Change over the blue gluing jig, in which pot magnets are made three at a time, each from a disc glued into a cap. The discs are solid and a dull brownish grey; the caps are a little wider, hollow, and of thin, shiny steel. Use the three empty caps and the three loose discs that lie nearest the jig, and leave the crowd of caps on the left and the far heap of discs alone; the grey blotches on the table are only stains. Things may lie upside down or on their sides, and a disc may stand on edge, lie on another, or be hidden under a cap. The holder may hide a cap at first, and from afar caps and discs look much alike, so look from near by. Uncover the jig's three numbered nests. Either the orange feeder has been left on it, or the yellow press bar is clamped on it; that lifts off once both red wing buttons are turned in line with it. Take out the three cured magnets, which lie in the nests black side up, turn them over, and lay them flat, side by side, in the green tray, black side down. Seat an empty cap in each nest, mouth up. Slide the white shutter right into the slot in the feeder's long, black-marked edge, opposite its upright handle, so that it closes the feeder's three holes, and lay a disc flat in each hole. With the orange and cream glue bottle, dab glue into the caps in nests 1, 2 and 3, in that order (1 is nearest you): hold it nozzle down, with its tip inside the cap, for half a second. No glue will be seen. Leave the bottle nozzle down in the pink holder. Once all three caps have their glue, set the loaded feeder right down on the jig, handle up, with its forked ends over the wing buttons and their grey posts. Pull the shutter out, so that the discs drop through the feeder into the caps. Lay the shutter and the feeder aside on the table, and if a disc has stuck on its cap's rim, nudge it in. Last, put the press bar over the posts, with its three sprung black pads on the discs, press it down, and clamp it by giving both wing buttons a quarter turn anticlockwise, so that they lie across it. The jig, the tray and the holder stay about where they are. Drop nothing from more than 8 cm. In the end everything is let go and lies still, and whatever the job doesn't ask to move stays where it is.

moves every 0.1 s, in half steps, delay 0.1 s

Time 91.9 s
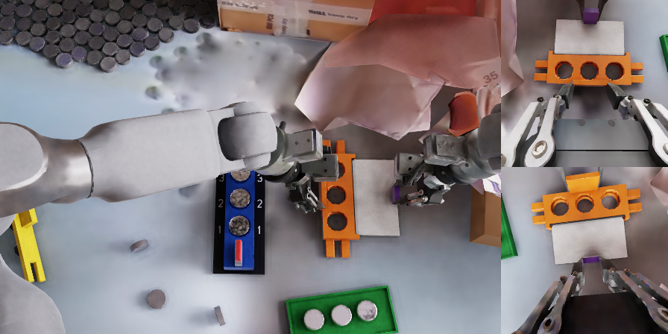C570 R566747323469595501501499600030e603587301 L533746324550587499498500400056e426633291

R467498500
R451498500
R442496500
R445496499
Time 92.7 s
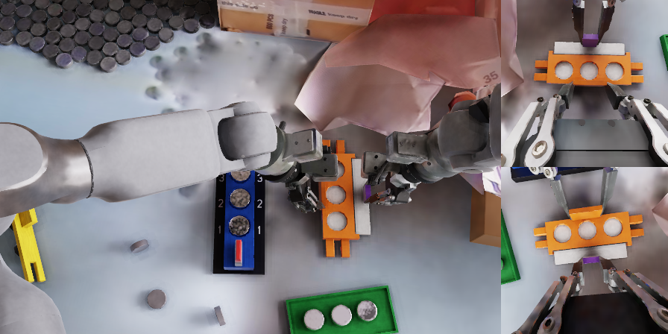C570 R552747324470595501501499600030e597587304 L533746324550587499498500400056e426633291

R494500499
R494498499
R494498499
R494498499
R494498499
R494498499
R496498499
R496498499
R496498499
R496498499
R496498499
R496500499500498500520 L500500500500500500514
R496500499500498500520 L500500500500500500514
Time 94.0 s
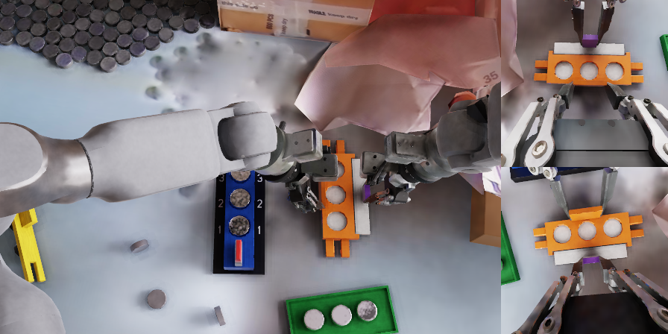C570 R552747324470595501501499600032e597587304 L533746324550587499498500400056e426633291

R506502501500500498516 L500500500500500500512
R510504500500502498506 L500500500500500500505
R510504500
R512504501
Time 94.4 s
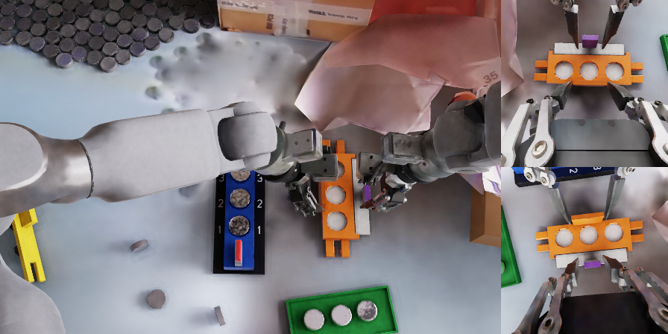C570 R550746323469595501500499600049e596587304 L533746324550587499498500400068e426633291

R512504503
R512504503
R520478503 L489480502
R528454503 L477460501
R500446482503496505500 L468424503503502503500
R469448458505492514500 L471398499505506505500
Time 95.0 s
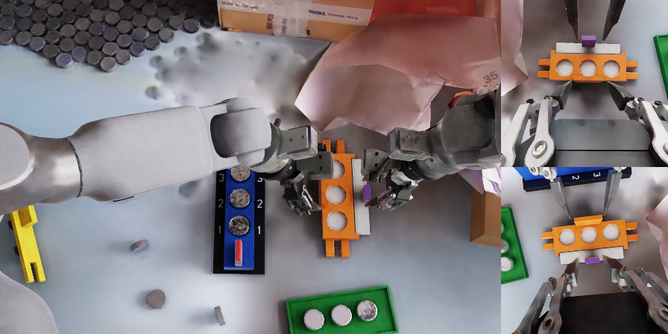C570 R551740322468595501499499600049e598583301 L529741324549587498498499400068e423629290

R435468427505486520500 L460404488510516511500
R418484414506484524500 L439426479514522518500
R405494401504484526500 L415456467518530527500
R405500401504484526500 L402474462521534532500e499396471
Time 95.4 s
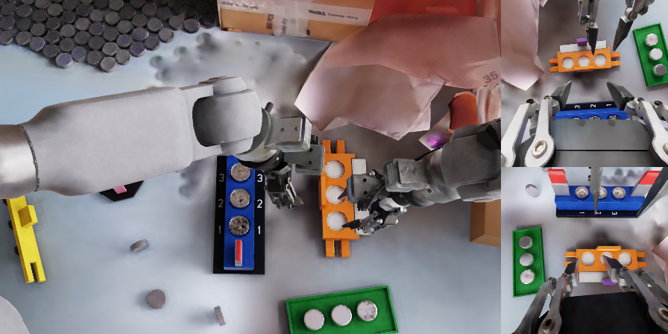C570 R533733307451587502488491599049e602583299 L516723321537593501482508402068e418610284

R403504398504482528500e509564533 L393486456520536536500e504398468
R403508398502482527500e502576542 L386492454522540538500
R403512400502482525500 L385496449522540538500
R405516401504482526500 L385498448522540538500
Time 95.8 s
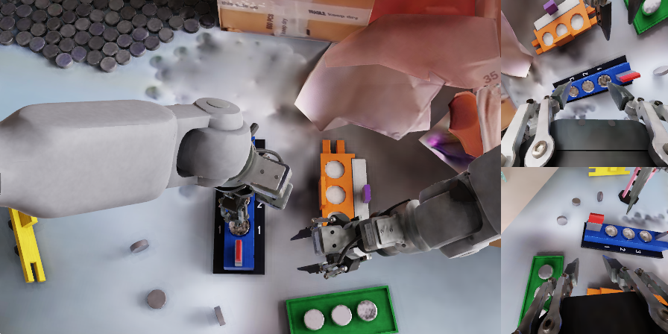C570 R511733288434575498477482596049e600596306 L494721313513599510452515413068e418592278

R410532404503484523500 L383500447522540538500
R417546408501484521500 L383500447522540536500
R444542433503488515500 L385504448522538536500
R467536457502492509500 L389510447520538536500
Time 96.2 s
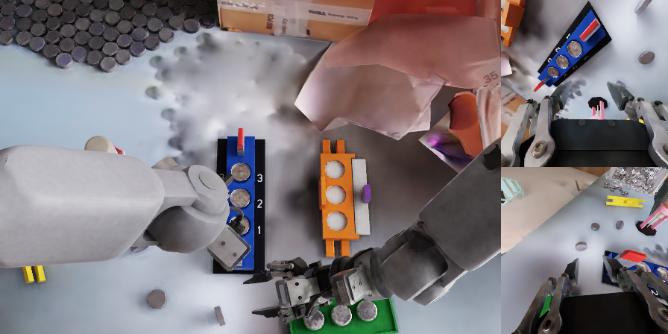C570 R495737273424564493471475592049e593613315 L473721306495597525429514431068e421581273

R488524481 L398522446516534535500
R501516496 L401530449515530532500
R507510504 L427558460511522523500
R507508506 L446580466497514512500e660528578
